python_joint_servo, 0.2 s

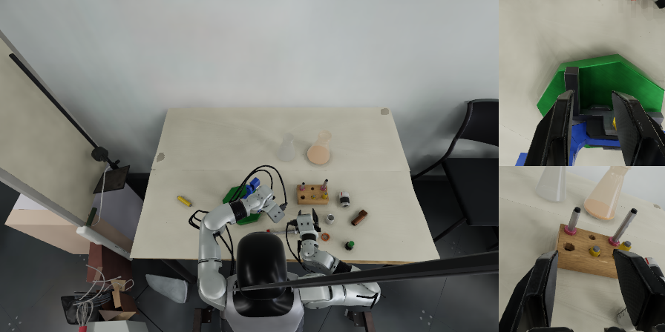R joints -5 -65 27 -49 52 26 -58, 283 -181 115, 97 -11 -21, -4 -95 31, 42. L joints -98 22 -80 19 4 19 -80, 317 -15 81, 11 6 -99, -69 72 -3, 29. Camera -96 17 1053, 53 1 -85, -3 -100 -3
right.servo_j([-0.088, -1.135, 0.474, -0.860, 0.901, 0.451, -1.014])
right.gripper.move(0.042)
left.servo_j([-1.718, 0.380, -1.398, 0.340, 0.064, 0.336, -1.398])
left.gripper.move(0.029)

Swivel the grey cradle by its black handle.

right.servo_j([-0.039, -1.108, 0.442, -0.841, 0.930, 0.408, -1.059])
left.servo_j([-1.760, 0.111, -1.466, 0.918, 0.035, 0.058, -1.390])
left.gripper.move(0.028)
